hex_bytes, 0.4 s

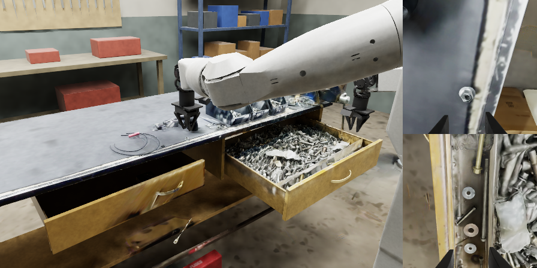R 662 492 1197, -1 100 0, -58 0 82, 27. L -53 426 1051, 0 100 1, 70 0 -71, 28. Camera 479, 0 40 92, 100 0 0

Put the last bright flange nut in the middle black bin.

800800800800800800B467F37F488080D8067FDAE6
